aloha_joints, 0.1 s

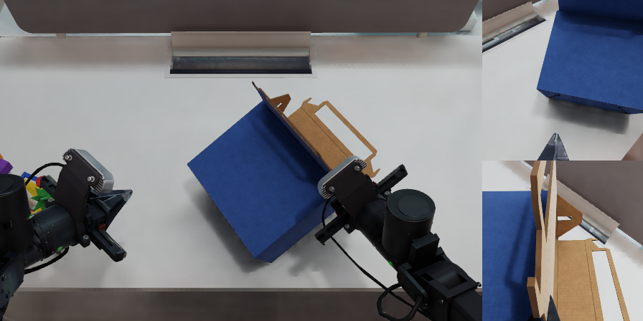R joints 23 70 42 11 -2 -25, 374 -137 220, 85 42 -32, 52 -77 38, 2. L joints -4 56 56 -30 33 21, 306 188 280, 67 -59 -45, -67 -74 -1, 0. Camera -3 10 867, 53 1 -85, 1 -100 -1
[-0.072, 0.985, 0.977, -0.522, 0.584, 0.358, 0.00, 0.410, 1.224, 0.725, 0.197, -0.041, -0.444, 0.03]

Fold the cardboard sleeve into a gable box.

[-0.017, 0.946, 1.088, -0.702, 0.548, 0.335, 0.00, 0.513, 1.191, 0.730, 0.252, 0.069, -0.530, 0.00]
